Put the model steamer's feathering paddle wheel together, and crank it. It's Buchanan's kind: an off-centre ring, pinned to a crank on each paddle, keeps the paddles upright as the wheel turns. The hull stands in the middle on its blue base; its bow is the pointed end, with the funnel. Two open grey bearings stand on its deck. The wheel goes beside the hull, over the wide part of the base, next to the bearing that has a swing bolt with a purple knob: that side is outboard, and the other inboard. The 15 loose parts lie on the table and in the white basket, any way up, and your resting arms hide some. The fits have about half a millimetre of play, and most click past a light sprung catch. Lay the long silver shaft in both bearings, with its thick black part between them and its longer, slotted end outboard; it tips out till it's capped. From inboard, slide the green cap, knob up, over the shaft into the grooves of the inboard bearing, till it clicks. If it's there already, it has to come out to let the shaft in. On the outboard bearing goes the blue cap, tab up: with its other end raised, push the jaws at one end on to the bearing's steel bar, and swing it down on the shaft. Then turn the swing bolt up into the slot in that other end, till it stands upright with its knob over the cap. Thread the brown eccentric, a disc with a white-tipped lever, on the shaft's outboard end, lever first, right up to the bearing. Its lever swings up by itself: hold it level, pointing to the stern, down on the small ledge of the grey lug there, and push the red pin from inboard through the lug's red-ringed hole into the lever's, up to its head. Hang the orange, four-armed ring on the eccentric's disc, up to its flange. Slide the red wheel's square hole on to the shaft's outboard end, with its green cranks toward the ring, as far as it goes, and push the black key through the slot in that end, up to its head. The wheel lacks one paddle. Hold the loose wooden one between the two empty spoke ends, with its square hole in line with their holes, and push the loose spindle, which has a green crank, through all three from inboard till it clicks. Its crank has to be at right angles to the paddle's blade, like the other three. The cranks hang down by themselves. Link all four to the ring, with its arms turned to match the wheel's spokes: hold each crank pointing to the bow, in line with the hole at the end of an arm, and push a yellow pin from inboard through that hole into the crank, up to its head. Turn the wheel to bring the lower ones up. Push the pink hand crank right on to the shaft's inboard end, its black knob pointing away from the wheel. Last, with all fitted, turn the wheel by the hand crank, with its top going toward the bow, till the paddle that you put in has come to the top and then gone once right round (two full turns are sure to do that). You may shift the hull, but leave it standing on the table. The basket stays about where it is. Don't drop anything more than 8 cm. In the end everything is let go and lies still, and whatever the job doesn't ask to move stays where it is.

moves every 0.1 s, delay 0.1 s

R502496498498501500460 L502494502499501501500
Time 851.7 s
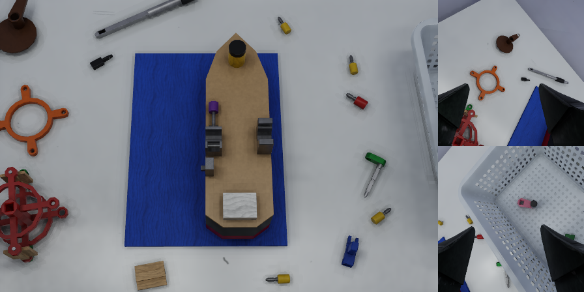C568 R599672339533548581576537447084 L417655328463531588571449548084

R504492497497501500460 L503488504499503501500
R507497494492502499460 L507483511497506503460
R511499493490503499487 L510476518496509505460
R515509490486504499491 L515473527495514507461
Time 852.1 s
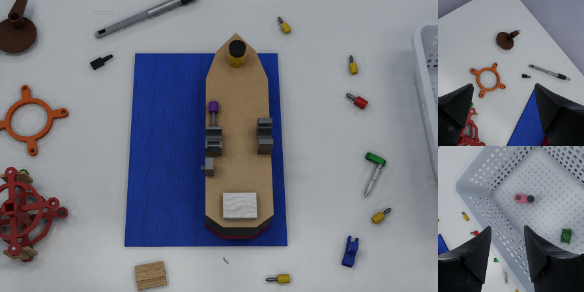C568 R600674338533553578575535444034 L418654330466534588573451548046

R518521485482505498500 L519477532493519509488
R518528481479505498500 L523482536492522511492
R517529480479505498500 L524485537492524512500
R517526480480504498500 L524488539493525512500
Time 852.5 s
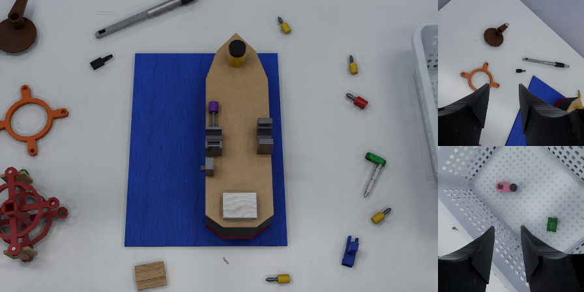C568 R602682333534566567573526437033 L424652339477540589583460540034

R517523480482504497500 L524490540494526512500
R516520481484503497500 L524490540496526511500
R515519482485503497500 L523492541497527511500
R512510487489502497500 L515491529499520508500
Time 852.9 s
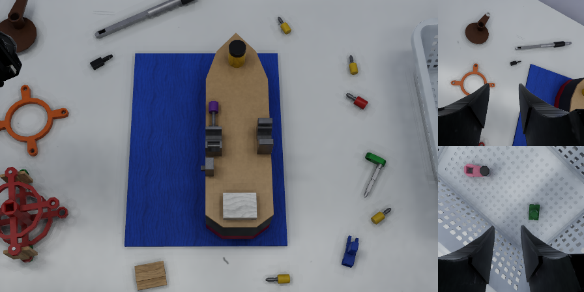C568 R605692328535578553571515431033 L433654350494548587593472522034

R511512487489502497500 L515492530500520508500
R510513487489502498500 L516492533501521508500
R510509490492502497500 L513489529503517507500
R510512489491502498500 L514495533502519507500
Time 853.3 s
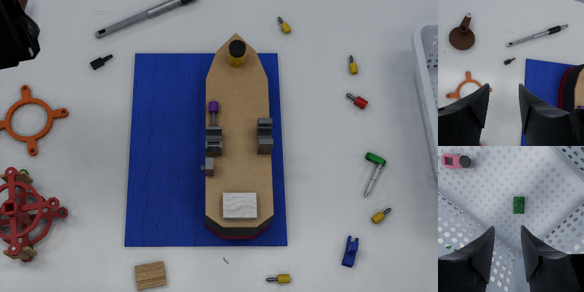C568 R606697324534583545570509429033 L438657359507553584598479505034

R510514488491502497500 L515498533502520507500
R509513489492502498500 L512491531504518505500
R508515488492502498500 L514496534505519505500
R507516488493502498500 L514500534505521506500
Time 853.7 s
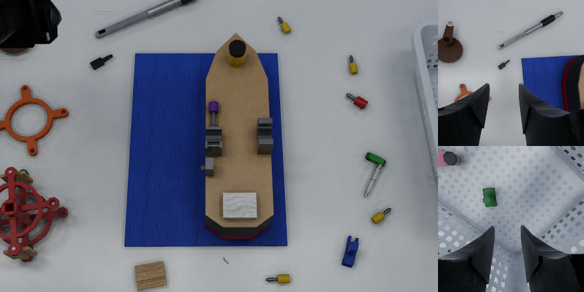C568 R607700323534585540570506428033 L444662366518558580598483490034

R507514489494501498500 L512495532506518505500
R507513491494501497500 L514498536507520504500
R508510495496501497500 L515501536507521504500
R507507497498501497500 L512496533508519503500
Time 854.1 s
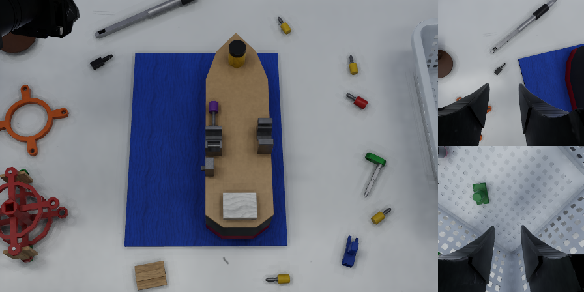C568 R607704320533587536569503428033 L449668373529561574596487474034

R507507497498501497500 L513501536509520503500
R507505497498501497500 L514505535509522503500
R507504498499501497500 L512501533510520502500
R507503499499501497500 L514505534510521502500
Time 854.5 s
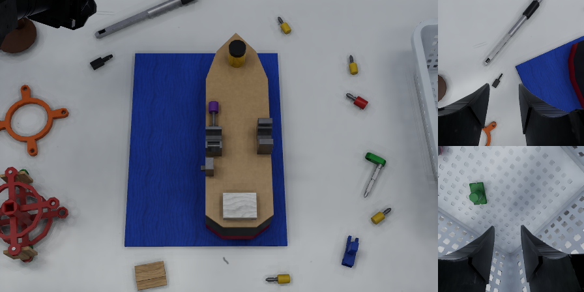C568 R607706320533588535569502428033 L454675381540562568590489457034

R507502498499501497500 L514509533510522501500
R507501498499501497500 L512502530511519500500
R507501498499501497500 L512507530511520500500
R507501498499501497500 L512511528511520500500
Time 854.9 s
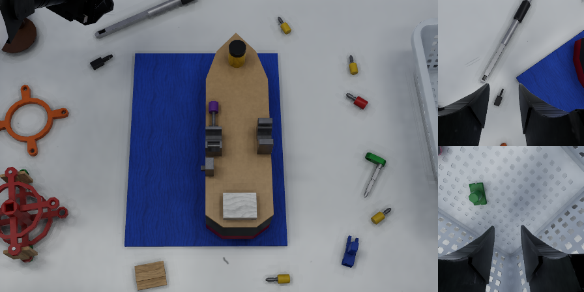C568 R607706320533588535569502428033 L458683387551562560581490442034

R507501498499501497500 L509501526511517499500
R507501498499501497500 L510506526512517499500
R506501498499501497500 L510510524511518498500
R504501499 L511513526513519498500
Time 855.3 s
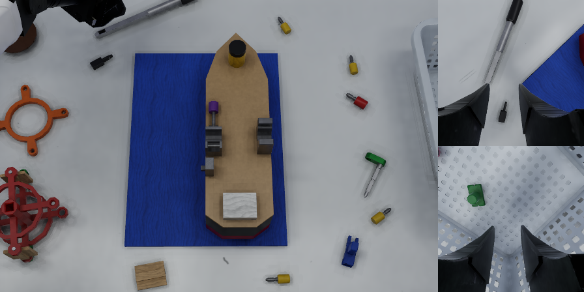C568 R608706320535587535569501428033 L462691391559560554572491431034

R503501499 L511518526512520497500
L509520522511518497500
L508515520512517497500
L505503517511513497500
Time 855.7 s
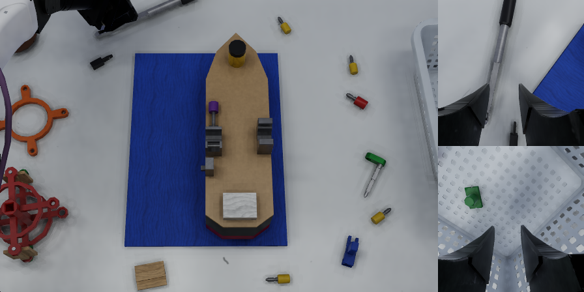C568 R609706320536587534569500427033 L466702396568558546560493420034

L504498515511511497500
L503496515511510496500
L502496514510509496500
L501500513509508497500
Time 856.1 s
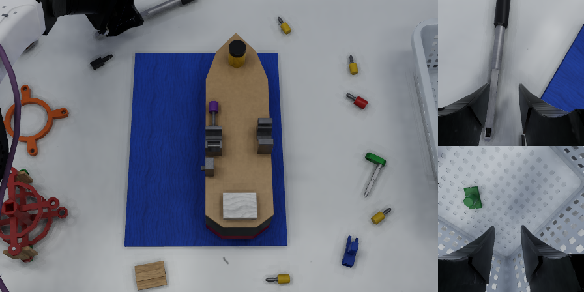C568 R609706320536587534569500427033 L468707397573555541552495415034

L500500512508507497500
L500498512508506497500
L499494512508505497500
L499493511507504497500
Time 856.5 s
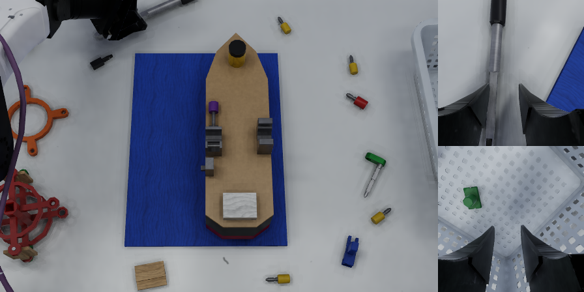C568 R609706319536587534569500427033 L469711398574554539549496413034

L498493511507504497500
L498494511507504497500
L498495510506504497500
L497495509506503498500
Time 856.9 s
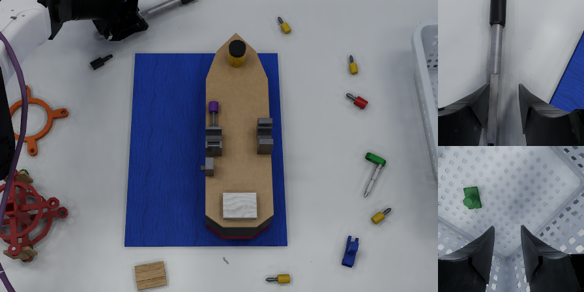C568 R609706319536587534569500427033 L469713398575553539548497412034

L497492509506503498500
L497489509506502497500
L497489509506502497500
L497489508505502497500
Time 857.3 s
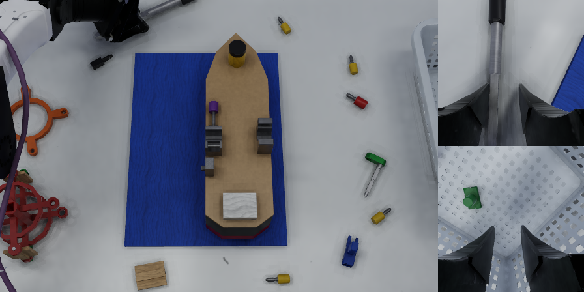C568 R609706319536587534569500427033 L469714398575553539547498412034

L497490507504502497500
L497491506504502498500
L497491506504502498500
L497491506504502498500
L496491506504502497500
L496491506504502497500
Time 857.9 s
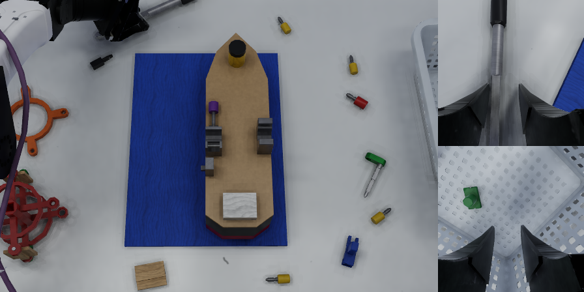C568 R609706319536587534569500427033 L469713399576552539547498412034

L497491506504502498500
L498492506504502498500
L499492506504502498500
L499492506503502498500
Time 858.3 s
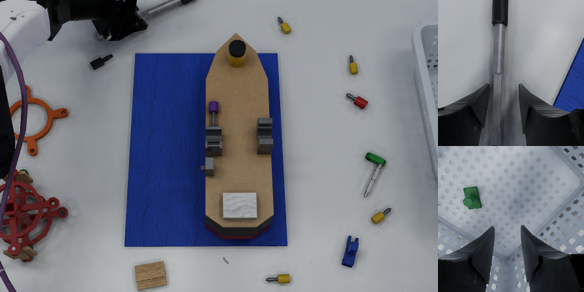C568 R609706319536587534569500427033 L469713399576552539547498412034

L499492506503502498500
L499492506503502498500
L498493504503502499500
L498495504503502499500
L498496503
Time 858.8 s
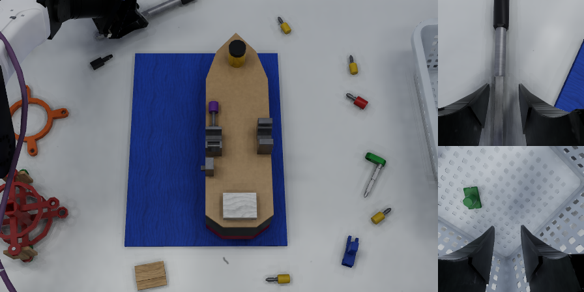C568 R609707319536587534569500427033 L469712400576551540546499411034

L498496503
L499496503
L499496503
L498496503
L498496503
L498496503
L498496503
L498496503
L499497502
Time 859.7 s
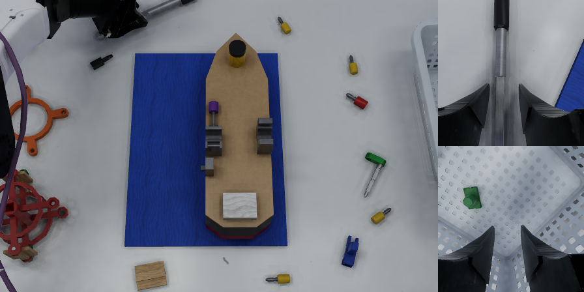C568 R609707319536587534569500427033 L469712400577550539546500411034

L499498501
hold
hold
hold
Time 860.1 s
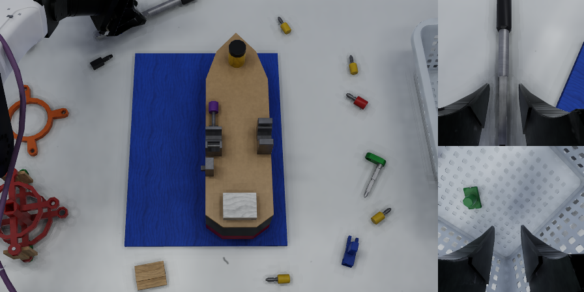C568 R609707319536587534569500427033 L468711400577549540545500411034

R498496502 L506503502501501498500
R496492505500499500500 L511505504502501497500
R492490511500497500500 L514507507502501496500
R488489518500495501500 L516507507502501496500
R485490526501494501500 L518505507501501497500
R483492530502493501500 L520502507
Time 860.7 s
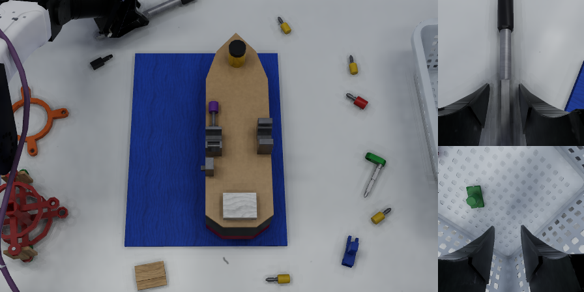C568 R608706321535587533570499429033 L469714402579547540545501411034

R485498528502494501500 L519499507
R488502527502495501500 L518500505
R495504526504497501500 L515501502
R500503526505499500500 L512501501
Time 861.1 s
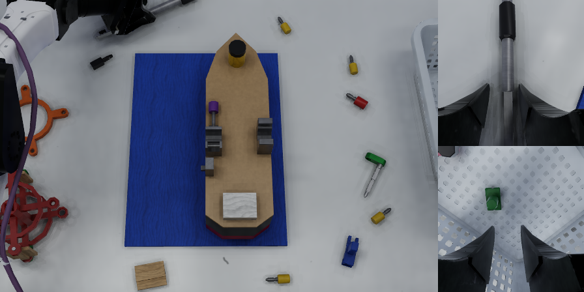C568 R604709326532589532575497434033 L472715404580546540544502410034

R502499523506499500500 L510501500
R502497522507499500500 L507501501
R502496520507499500500 L507501501
R502497520506499500500 L507501501
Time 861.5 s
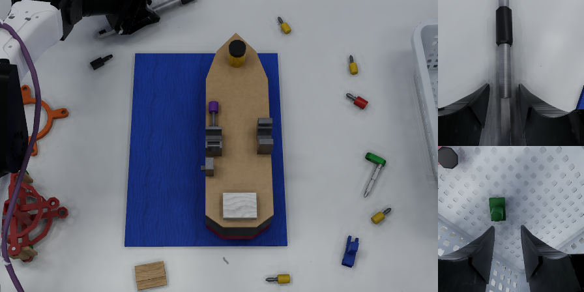C568 R605713329532589533575497434033 L474715404580545539543502410034

R500498516505499501500 L507501500
R501499515504499501500 L507501500
R501499514504499501500 L507501499
R501498513504499501500 L507501499
